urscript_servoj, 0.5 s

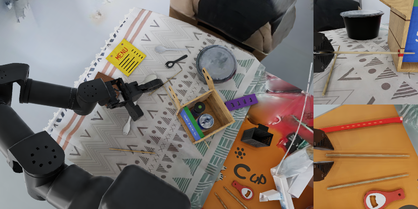R joints -60 -133 110 -158 -12 42 35, 84 -419 38, -1 0 -100, 91 -42 0, 23. L joints -58 76 -100 -130 -23 29 -1, 440 161 47, 74 -45 -50, -42 26 -87, 4. Camera 164 18 1035, 19 11 -98, 49 -87 0
servoj([-1.0409, -2.3242, 1.9132, -2.7538, -0.2097, 0.7327, 0.6064]) # right
rq_move(200) # right
servoj([-1.0107, 1.3267, -1.7401, -2.2631, -0.4054, 0.5097, -0.0169]) # left
rq_move(246) # left

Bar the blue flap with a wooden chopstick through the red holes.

rq_move(198) # right
servoj([-0.9581, 1.2288, -1.7841, -2.3924, -0.4889, 0.7387, -0.0587]) # left
rq_move(255) # left
